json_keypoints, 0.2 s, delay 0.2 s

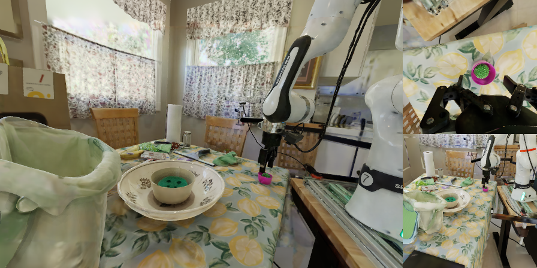R 244 -235 55, -1 0 -100, 54 84 0, 88. Camera 436 462 326, 14 -97 -20, -98 -16 8
{"arm": {"points": [244.7, -234.8, 174.8, 215.1, -279.9, 54.9, 273.0, -189.2, 54.8]}}

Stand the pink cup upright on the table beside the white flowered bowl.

{"arm": {"points": [245.1, -235.0, 174.8, 215.5, -280.1, 54.9, 273.3, -189.4, 54.8]}}
